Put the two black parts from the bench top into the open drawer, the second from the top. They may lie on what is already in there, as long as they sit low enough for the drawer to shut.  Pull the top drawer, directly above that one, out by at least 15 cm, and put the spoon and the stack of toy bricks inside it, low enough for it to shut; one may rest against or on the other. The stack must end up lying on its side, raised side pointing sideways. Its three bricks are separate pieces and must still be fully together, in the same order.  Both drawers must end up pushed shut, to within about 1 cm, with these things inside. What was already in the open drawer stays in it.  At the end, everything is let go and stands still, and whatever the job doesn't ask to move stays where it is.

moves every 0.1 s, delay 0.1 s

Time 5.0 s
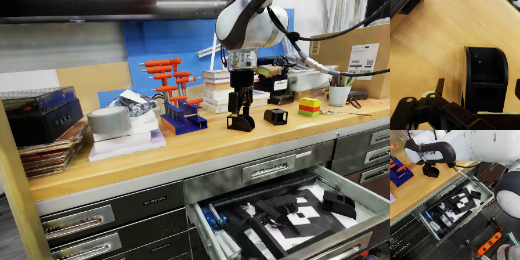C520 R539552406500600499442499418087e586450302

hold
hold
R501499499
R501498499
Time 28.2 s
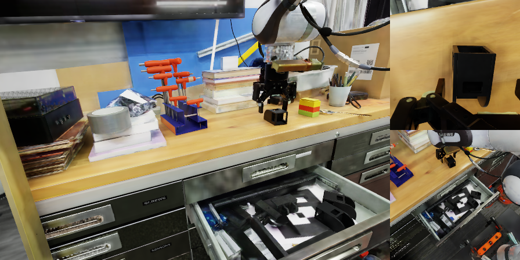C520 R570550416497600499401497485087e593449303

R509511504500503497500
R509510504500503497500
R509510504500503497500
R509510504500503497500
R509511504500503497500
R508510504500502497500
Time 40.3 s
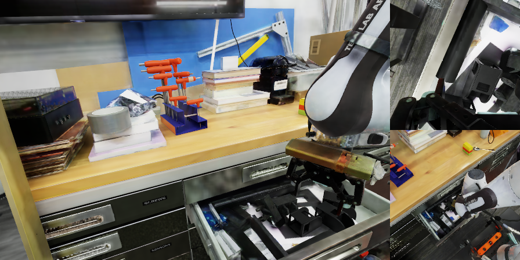C520 R571589343491599495430497571088e596436275

R489490458496472511500
R488489458497472512500
R488488459497473513500
R488488459497473513500
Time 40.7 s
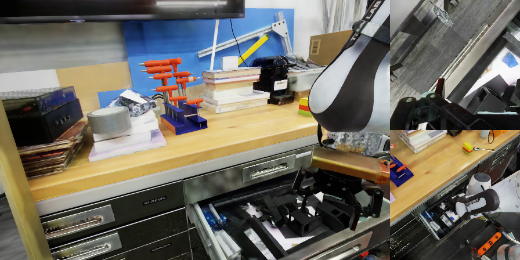C520 R569589331484598487414492551088e596434270

R488488460497473513500
R487489460497473513500
R486489460497473514500
R485503464498477513500
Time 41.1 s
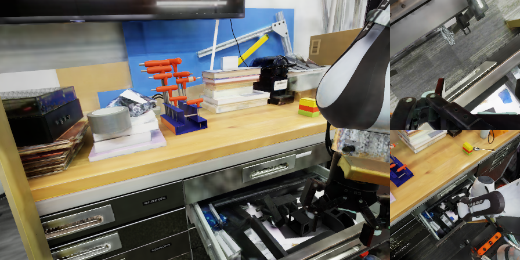C520 R567589320479595478405485527088e598434265

R485516469499480512500
R487519477499486509500
R490530487499491506500
R492539496500495503500
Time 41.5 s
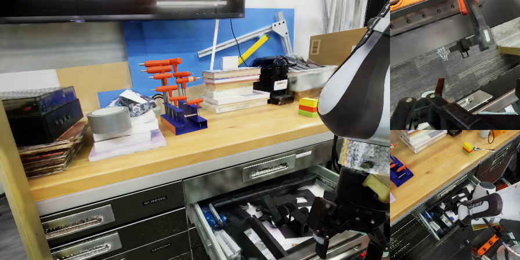C520 R563592310475592472403476510088e597434267

R492541501501497502500
R490544506501498502500
R487546510501499503500
R485535515502500504500
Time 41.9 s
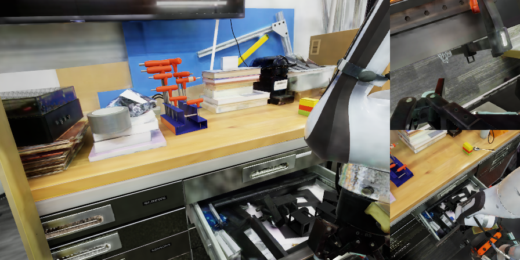C520 R563603308474592472403475508088e590438279

R484525519503502505500
R484515523504503506500
R484508525505503507500
R485504526505504507500
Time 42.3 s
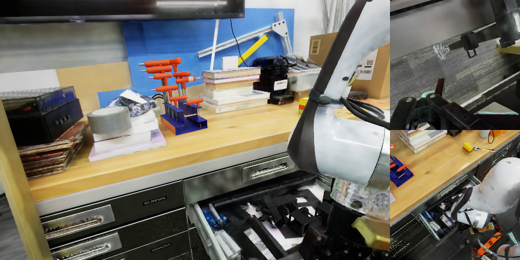C520 R561610311471592473404473510088e585443290

R485503525505504507500
R482503532506506509500
R479503540508508511500
R474504550509510513500
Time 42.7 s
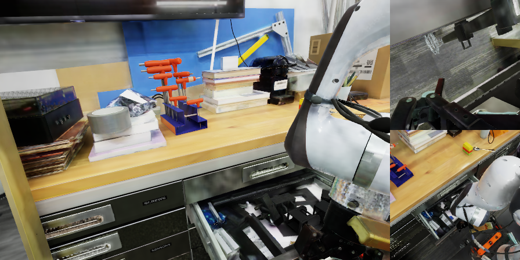C520 R559611315466591478406468513088e585445293

R471504558510512515500
R469504563511513516500
R469504566512514516500
R469504567512514516500
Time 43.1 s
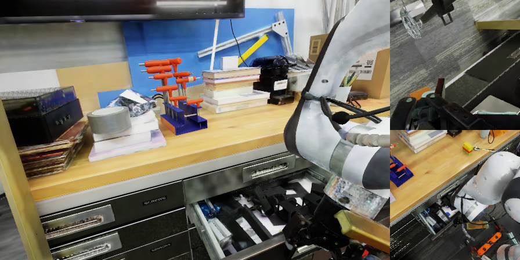C520 R554613325455588489412457520088e585447298

R468503569513515516500
R468502571513515516500
R469501571514515515500
R470501571514515515500
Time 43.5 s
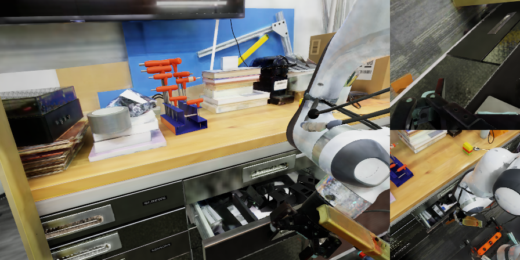C520 R548614338444583503421445527087e586452305

R470500570514515514500
R471500570515515514500
R473499568514515513500
R478498556512511510500
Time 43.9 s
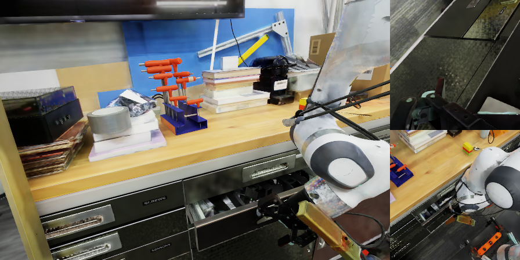C520 R541616352437575519432434531087e586457310

R482497550510509508500
R484497546509507507500
R488496537507506505500
R489496535506504504500
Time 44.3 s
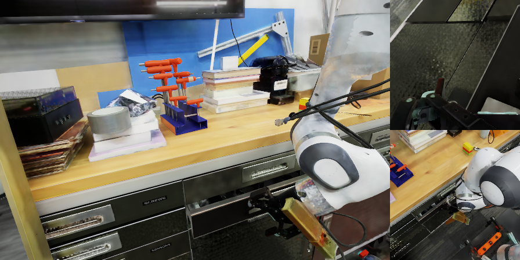C520 R537616362434570528438428532087e585460314

R489496534506503503500
R491495530505503503500
R491495531505503503500
R491495530504503503500
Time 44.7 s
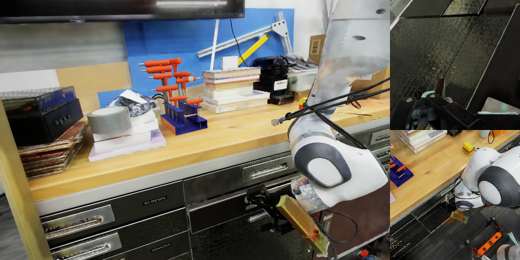C520 R535616366434569530439427532087e585462315

R491495530504503502500
R491495530504502502500
R491495530503502502500
R491495529503502502500
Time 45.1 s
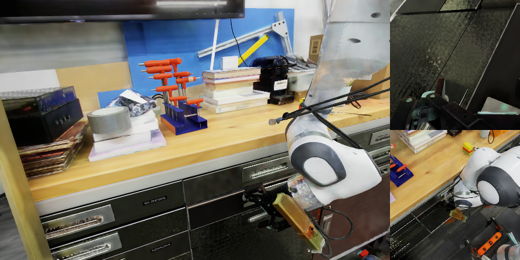C520 R534617369433568531440426531087e584463316

R492495527502502502500
R493495524502502502500
R493494524502503502500
R493494524502503502500
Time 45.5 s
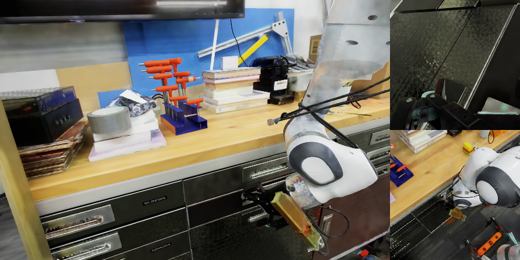C520 R534617370433568531440426530088e584464316

R493494524502503502500
R493494524502503502500
R493494524502503502500
R493494524502503502500
R493494524502503502500
R503488514502503502500
R512482504502503502500
R522476494502503502500
R520475491502502502500
R525462496503501503500
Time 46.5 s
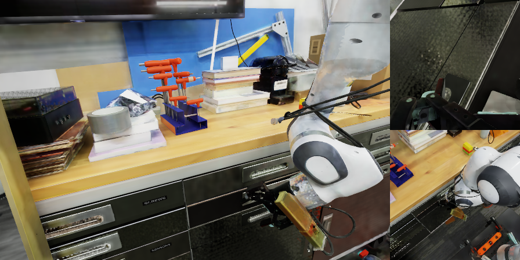C520 R538616369434568532439427532088e585462315

R528451505503500503500
R532443515503501504500
R533439522503501504500
R520452521503501504500
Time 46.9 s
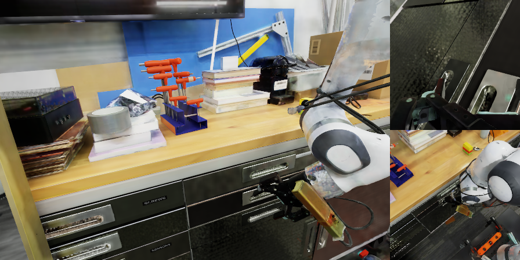C520 R548608371435569532439427532088e590456310

R507466517502501504500
R496481513502500503500
R490491511501500503500
R489495514
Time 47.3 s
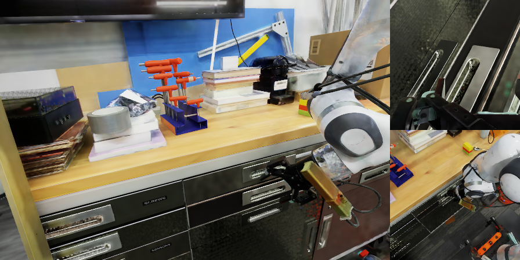C520 R553600375435568534440426531088e593451306

R488496518
R488500519
R488503518
R489507515
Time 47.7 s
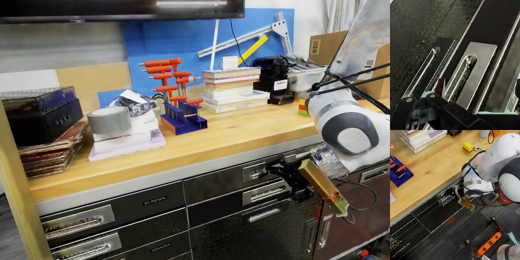C520 R552600378434567534441426532088e593452306

R489508512
R490509511
R491511510
R491512510
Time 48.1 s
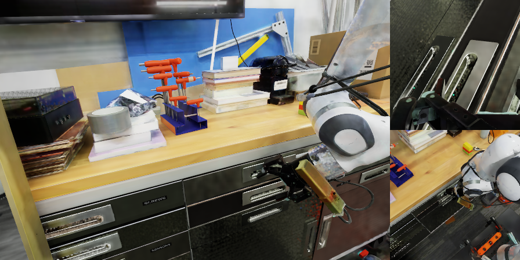C520 R552601379434567534441426531088e593453308

R491515510
R491518510
R491518510
R492518510
R492518509
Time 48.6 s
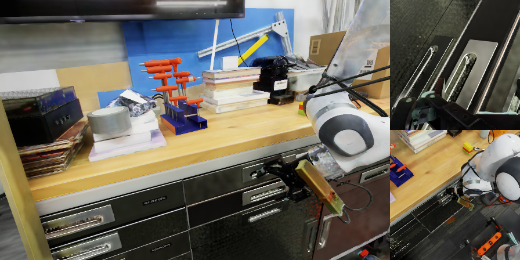C520 R551601380433566534442425531088e593453308

R492518509
R492518509
R492518509
R492518509
R492518509
R492518509
R496520501
R499521493
R503522484
R506523476
R511523463
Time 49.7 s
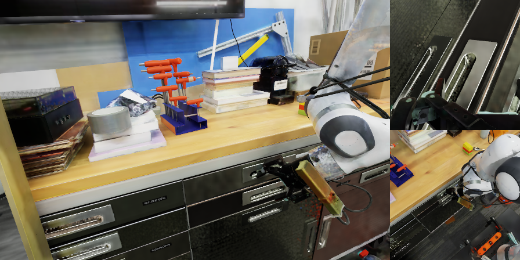C520 R551601380432565535443424531088e593453308

R516524451
R521524440499498497500
R524523432498498496500
R525523428498498495500
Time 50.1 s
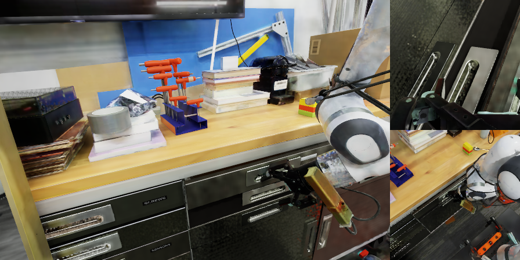C520 R553601373431562537446422530088e594452307

R526523427498498495500
R526523428498498495500
R525523429498498494500
R525523430498498494500
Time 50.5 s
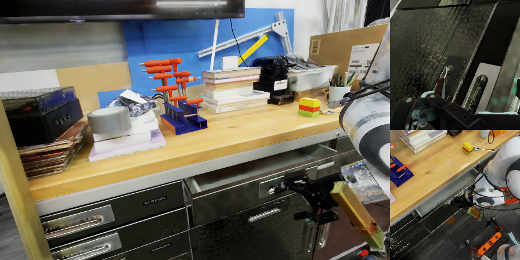C520 R558601359430562536446421530088e597449303

R525523431498498494500
R520523445498498494500
R519522448498498494500
R518522451497498494500
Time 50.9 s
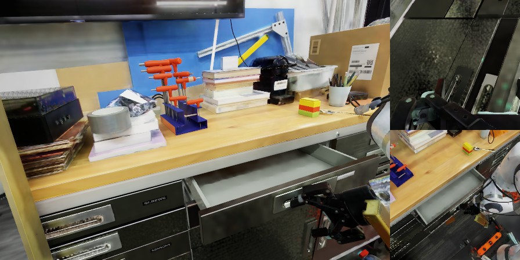C520 R562601346430561537446421530088e599446299

R517522453497498494500
R515522461497498493500
R514522462497497493500
R514522465497497493500
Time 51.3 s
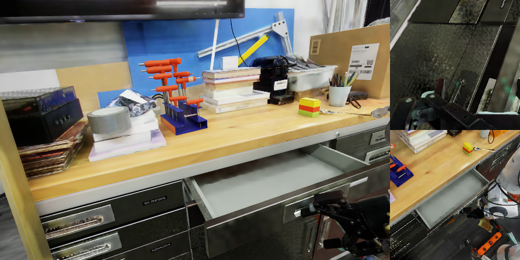C520 R565601339430561537447421530088e600445298

R513522466498497494500
R513522467498497494500
R512522467497497494500
R512522468497497494500
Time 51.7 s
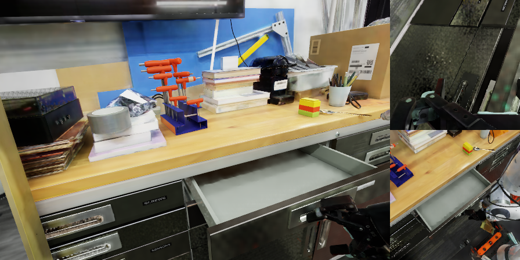C520 R566601335430561538447421530088e601444297

R512522469497497493500
R512522469497497493500
R511522472497496493500
R510522474497496494500
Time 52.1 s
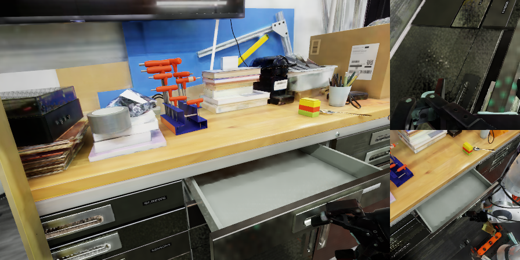C520 R567601332431561538447421530088e602444296

R510522476497496494500
R509522478497496494500
R509522479497496494500
R509522479497496494500
